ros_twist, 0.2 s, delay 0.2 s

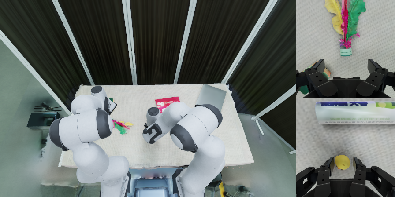R 325 -2 38, 0 0 -100, -38 -92 1, 39. L 427 341 114, -1 0 -100, -90 44 0, 85. Camera -144 16 1227, 55 2 -84, 2 -100 -1

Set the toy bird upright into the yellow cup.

right_twist: {linear: {x: 0.000, y: 0.000, z: 0.000}, angular: {x: 0.00, y: 0.00, z: 0.00}}
right_gripper: {position: 0.000}
left_twist: {linear: {x: 0.000, y: 0.000, z: 0.000}, angular: {x: 0.00, y: 0.00, z: 0.00}}
left_gripper: {position: 0.085}
